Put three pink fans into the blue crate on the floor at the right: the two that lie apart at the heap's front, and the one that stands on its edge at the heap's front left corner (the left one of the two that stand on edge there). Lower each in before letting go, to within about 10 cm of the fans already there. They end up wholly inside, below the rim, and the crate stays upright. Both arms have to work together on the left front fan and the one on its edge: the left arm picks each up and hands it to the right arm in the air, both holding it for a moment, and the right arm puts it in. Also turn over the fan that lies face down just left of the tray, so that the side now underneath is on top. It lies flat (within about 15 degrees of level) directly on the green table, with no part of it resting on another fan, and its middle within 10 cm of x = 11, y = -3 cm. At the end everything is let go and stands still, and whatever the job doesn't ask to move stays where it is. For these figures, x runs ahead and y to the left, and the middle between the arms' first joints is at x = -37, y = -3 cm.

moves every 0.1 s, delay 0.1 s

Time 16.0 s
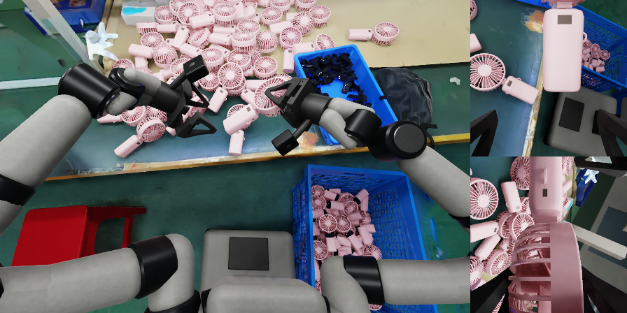C568 R518605329434546559448415508047e611603238 L480612322571570503526477406089e420565236

R522514487503496503490 L478504498500497503500
R520514485503496504490 L480505497500498502500
R520515485503496504490 L480507496500498502500
R520515486502496504490 L480507496500498503500
R520515487501497505490 L480506497500498503500
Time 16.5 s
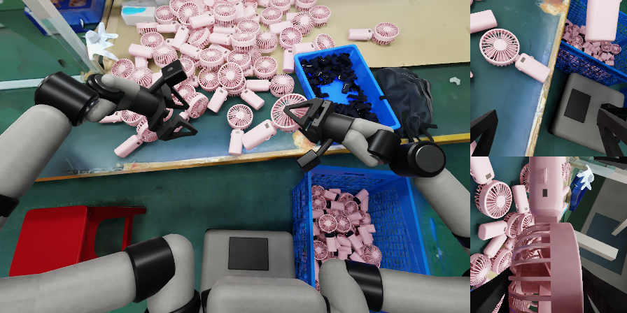C568 R528611322428540556451413499047e615615228 L468615322567574508533480408089e417568232

R520515487501497505490 L481505497500498503500
R520516486500497504490 L480506497500498503500
R520516487500497504490 L481506497500498503500
R520515488500498504490 L481506498500499503500
R521516488499498505490 L480506498500499503500
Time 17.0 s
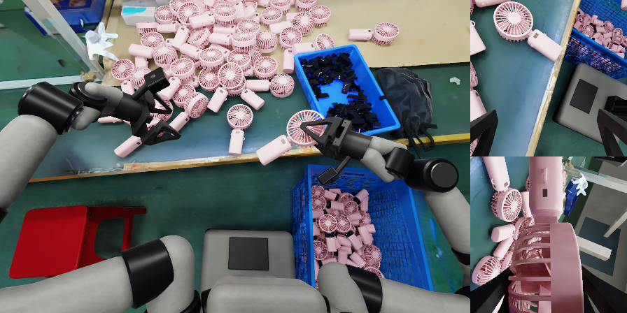C568 R538618315423535553456410495047e616625218 L457619322562578512539482410089e415568229

R521515489499498505490 L479507498500498503500
R523515491498499505490 L478505499501497503500
R522515491497499505490e498522487 L478504499501497503500
R522516491497500505490e497524488 L477505499501497504500
R518506489500499503490 L476506499501497504500
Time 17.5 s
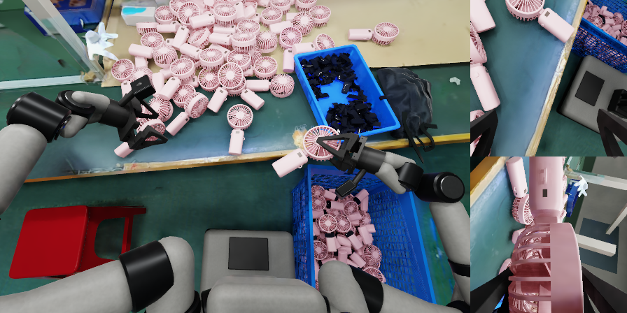C568 R550628310419531550464407500047e615633210 L446623321558580514543485411089e416567226

R518503490500499504490 L476506499501497504500
R521513492497500504490 L475506499501496504500
R523518492495500505490 L476505499501497504500
R522519492494500505490e494518493 L475505500500497504500
R521518493494501505490e493519494 L475506500500496504500
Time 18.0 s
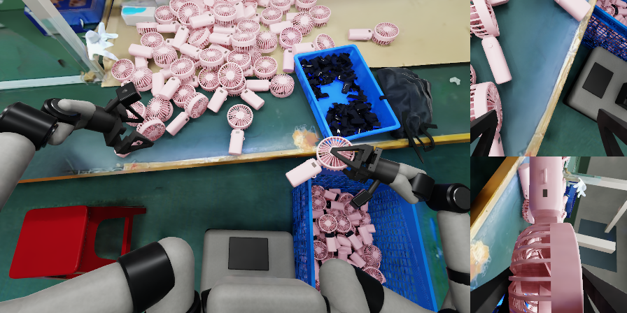C568 R560634305416528547470405503047e613639205 L435627321553583518547488413089e417566225

R521511494495501505490 L475508499500496504500
R521508495495501505490 L476509498500497504500
R520517494493501504490 L474508500501497505500
R519520493492500504490e496510497 L474509499501496505500
R520519494492500504490e496510499 L474509499500496504500
